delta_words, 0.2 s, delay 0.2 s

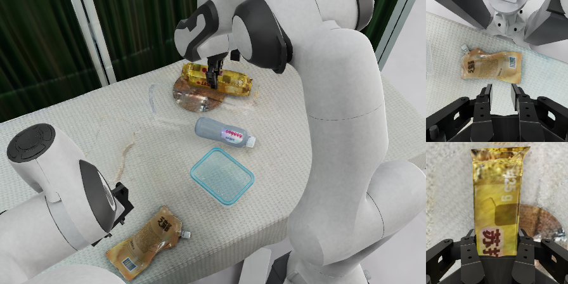R 10 948 864, 2 100 -1, -26 -1 -97, 44. L -204 793 330, 13 99 5, -68 12 -72, 27. Camera 981, 0 83 55, 100 0 0

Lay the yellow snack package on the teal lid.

R left 1 up 19 away 1 tipleft 1 close 40 L left 47 up 7 near 27 tipaway 1 tipleft 4 open 1
